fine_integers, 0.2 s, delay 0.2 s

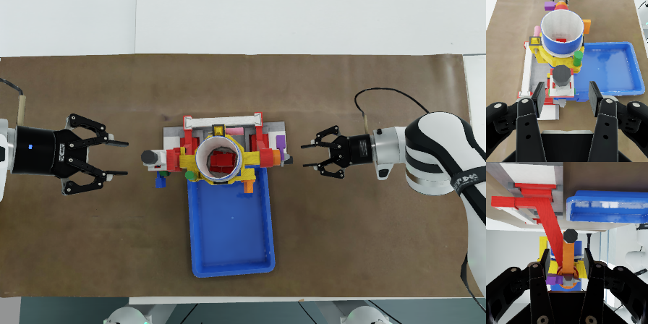R 559 -169 144, -5 91 -41, -100 -8 -3, 48. L 528 240 348, 0 -70 -71, -100 -2 2, 54. Camera 459 2 858, 12 0 -99, -1 -100 0
55858,-16885,14426,-15887,14409,9914,4780,52770,23978,34808,17877,-17343,7083,5429

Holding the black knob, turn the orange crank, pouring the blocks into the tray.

55441,-16163,13641,-15648,14983,9962,4834,53516,23349,34210,18028,-17194,7297,5438
